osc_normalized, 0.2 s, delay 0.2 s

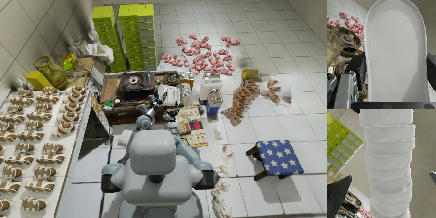R 596 -92 515, 90 3 43, -28 -72 64, 101. L 620 -38 584, 89 -45 -10, -29 -70 65, 62. Camera -166 -37 1580, 55 0 -84, -2 -100 -1

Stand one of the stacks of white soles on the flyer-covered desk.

[0.022, 0.005, 0.015, 0.000, 0.000, 0.000, -1.00, 0.000, 0.000, 0.000, 0.000, 0.000, 0.000, 0.58]
